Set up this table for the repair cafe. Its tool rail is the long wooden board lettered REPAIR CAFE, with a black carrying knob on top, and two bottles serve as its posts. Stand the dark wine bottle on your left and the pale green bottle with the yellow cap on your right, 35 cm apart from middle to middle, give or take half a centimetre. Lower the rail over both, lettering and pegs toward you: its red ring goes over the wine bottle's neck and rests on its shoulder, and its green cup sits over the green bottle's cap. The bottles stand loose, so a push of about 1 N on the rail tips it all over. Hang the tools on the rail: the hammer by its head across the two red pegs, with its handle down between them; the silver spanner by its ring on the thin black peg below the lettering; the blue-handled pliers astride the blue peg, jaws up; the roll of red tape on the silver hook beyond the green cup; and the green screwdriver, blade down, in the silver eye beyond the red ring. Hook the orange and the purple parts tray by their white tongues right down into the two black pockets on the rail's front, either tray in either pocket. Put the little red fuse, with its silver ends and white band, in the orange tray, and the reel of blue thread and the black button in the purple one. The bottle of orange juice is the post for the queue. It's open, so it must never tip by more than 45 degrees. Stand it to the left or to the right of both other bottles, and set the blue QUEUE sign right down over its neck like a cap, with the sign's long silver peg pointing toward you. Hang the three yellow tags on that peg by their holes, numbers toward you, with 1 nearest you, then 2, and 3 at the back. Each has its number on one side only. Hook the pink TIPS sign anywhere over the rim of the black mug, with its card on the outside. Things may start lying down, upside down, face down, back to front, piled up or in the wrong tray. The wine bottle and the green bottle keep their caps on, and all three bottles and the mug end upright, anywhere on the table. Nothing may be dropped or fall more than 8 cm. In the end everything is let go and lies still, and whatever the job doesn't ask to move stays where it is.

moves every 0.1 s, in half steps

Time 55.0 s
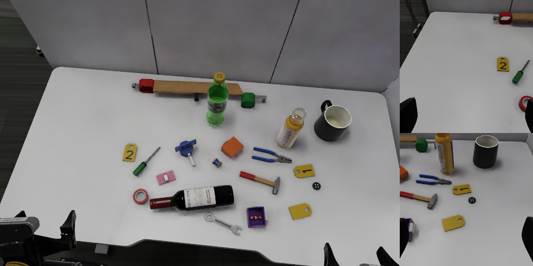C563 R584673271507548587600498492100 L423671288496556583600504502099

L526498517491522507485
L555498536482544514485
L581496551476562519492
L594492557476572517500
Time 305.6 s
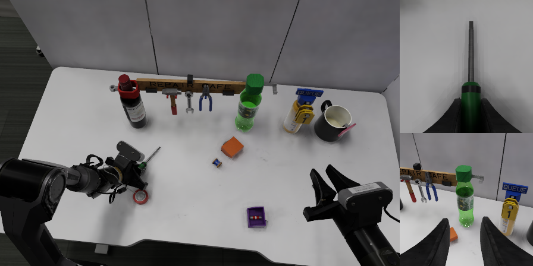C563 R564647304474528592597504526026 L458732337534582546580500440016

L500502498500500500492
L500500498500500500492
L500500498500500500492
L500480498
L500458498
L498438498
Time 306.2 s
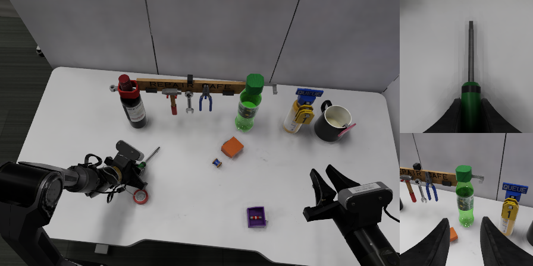C563 R564647304474528592597504526026 L458730336534583545581499441016

L498426500
L498444504
L499466506
L499482508
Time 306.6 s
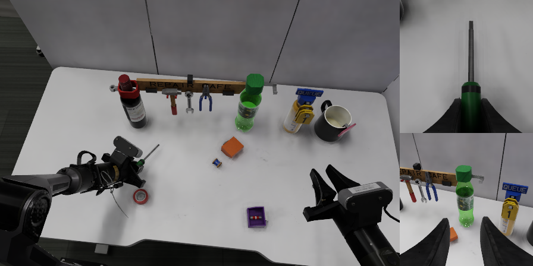C563 R564647304474528592597504526026 L458723335534583544580499440016

L497486510
L499486510
L499486510
L499488508
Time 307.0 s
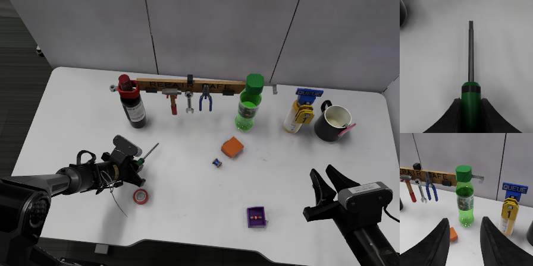C563 R564647304474528592597504526026 L458722336534582545580499440016

L498492504
L498496502
hold
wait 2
L496478500
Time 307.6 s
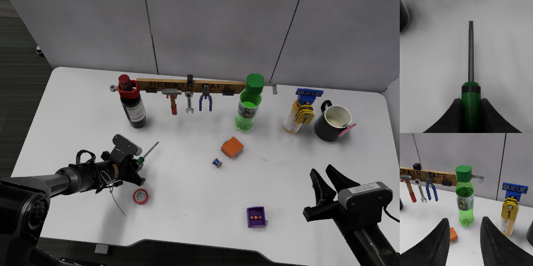C563 R564647304474528592597504526026 L458721336534582546580500440016

L494456503500496500490
L487440510502482496490
L480434517503468490490
L479434523501450476490
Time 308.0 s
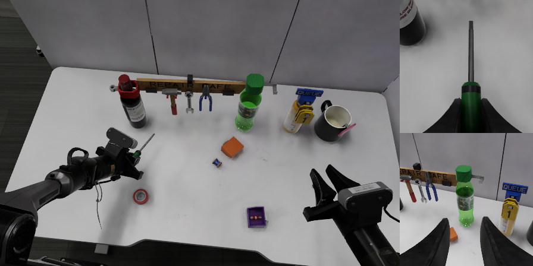C563 R564647304474528592597504526026 L457711338533580550586497448016

L479434527500440464490
L477432529501434456490
L477428529502434453490
L469408530513444460490
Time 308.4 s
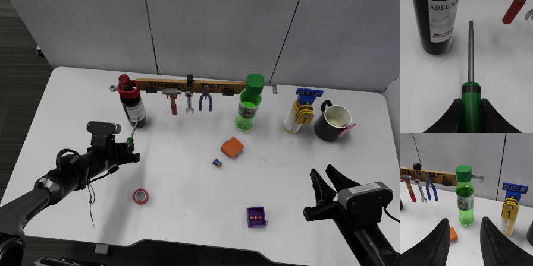C563 R564647304474528592597504526026 L455699343531572562595477480016

L464392533522450465490
L452378532532462480490
L445374531537470491490
L437374528538472499490
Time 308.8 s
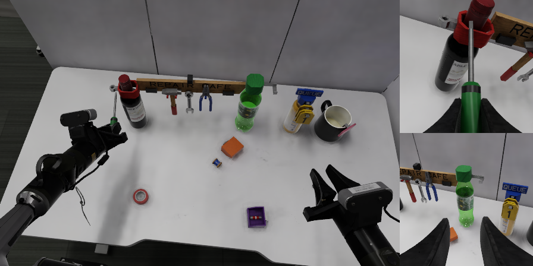C563 R564647304474528592597504526026 L448679348524555580594467495016

L433374526539472503490
L424378525537470504490
L420380524535468506490
L414382524533466506490
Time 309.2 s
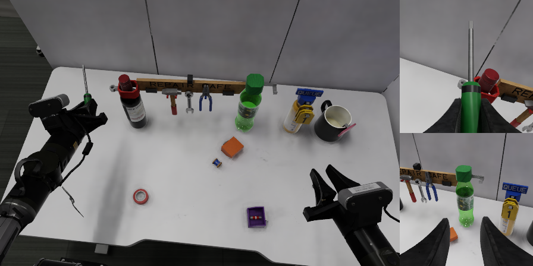C563 R564647304474528592597504526026 L437659353509537593595469503016

L410384525531464506490
L406388523529462507490
L404392522527460507490
L402394520525456507490
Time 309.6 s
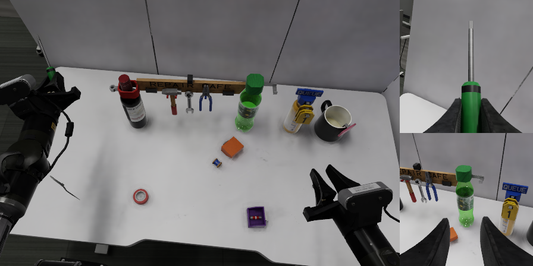C563 R564647304474528592597504526026 L422639357489519598594470517016

L398398520523454507490
L394414521520452500490
L392426521517450492490
L401462518512452468490
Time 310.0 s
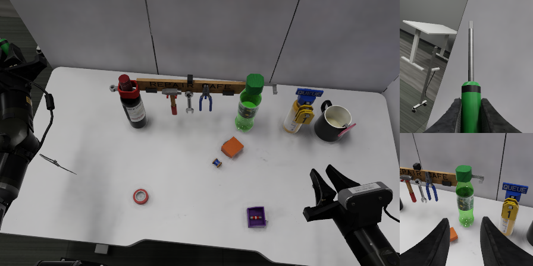C563 R564647304474528592597504526026 L406622361464506593587465536016

L413494513510456448490
L429528511506462435490
L443546511503466429490
L458560515501468425490
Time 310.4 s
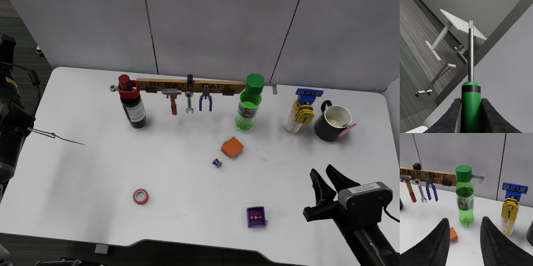C563 R564647304474528592597504526026 L395623362448517584559437550016

L470568516499470424490
L486578520497472422490
L498582520495476422490
L517586524492480420490
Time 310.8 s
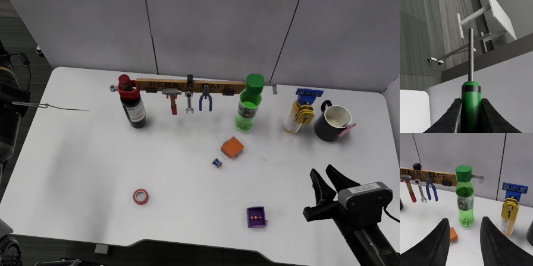C563 R564647304474528592597504526026 L393633365447541575518419557017

L529586527490482421490
L546584531488486421490
L558584531488490419490
L575578533486494419490
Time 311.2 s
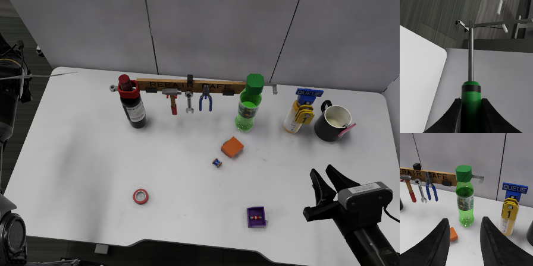C563 R564647304474528592597504526026 L400645369465565568476424560017

L585572534486496419490
L597562537484500419490
L605552536486504419490
L613540535486508419490
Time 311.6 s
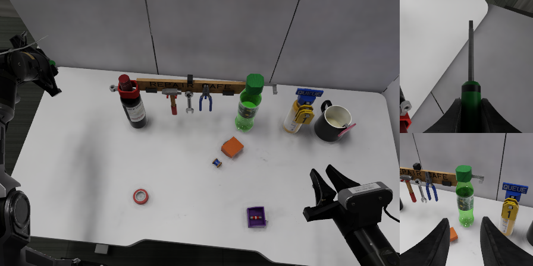C563 R564647304474528592597504526026 L416653374497578562445447564017

L617530534486510419490
L611520531487512425490
L602512528487512429490
L587508524488510437490
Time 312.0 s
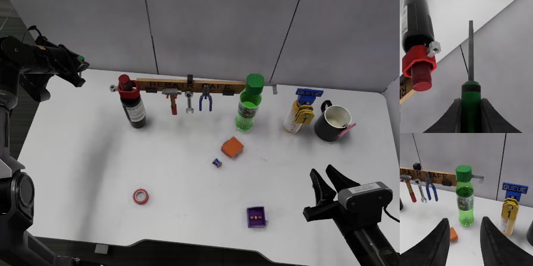C563 R564647304474528592597504526026 L433656379532576557432477570017

L579504523489510443490
L563512519492506453490
L548522516493504461490
L527520511495502474490
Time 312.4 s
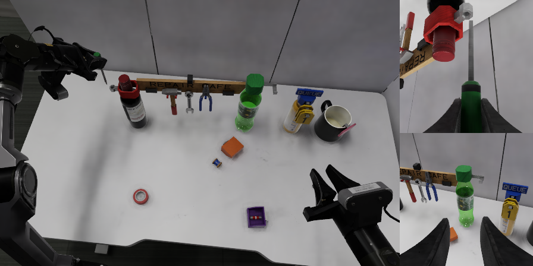C563 R564647304474528592597504526026 L443656381552568552431497572017

L511518509496502486490
L501516506499500494490
L499514506
L501514506
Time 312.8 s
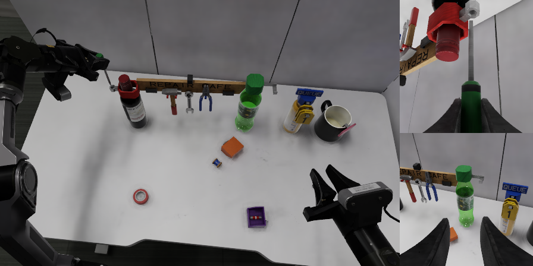C563 R564647304474528592597504526026 L444657381554566552431500572017

L501510506
L498510504
L498508502
L500506502
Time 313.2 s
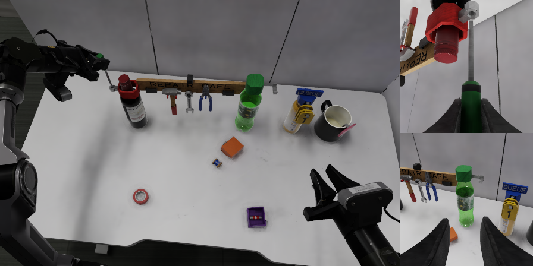C563 R564647304474528592597504526026 L444658382555566552431501572017

hold
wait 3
L500504500
L498506500
L500508500
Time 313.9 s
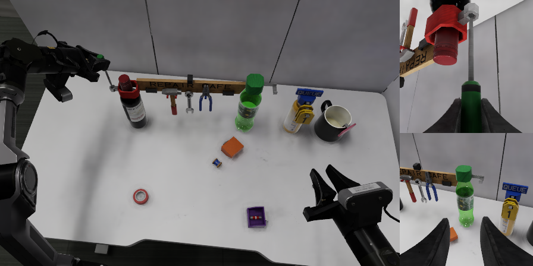C563 R564647304474528592597504526026 L444659382555566552431501572017

L500508500
L500506500
L500506500
L500504500
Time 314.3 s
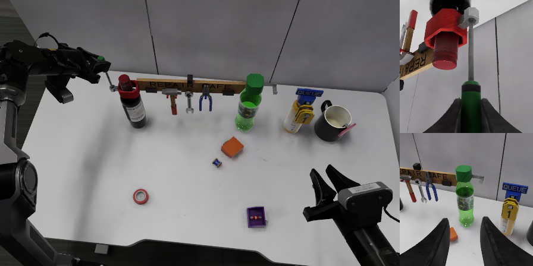C563 R564647304474528592597504526026 L444661382555566552431501572017

L500504500
L500508500
L500512500
L500512500
